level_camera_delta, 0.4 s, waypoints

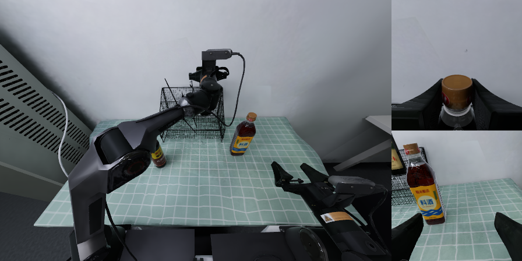R 311 360 165, 0 21 98, 99 11 -2, 100. L 43 162 514, 2 0 100, 100 -1 -2, 33. Camera 530, -2 73 69, 100 2 0

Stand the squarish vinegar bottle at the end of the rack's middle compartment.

R500500500 L533558499500498501467
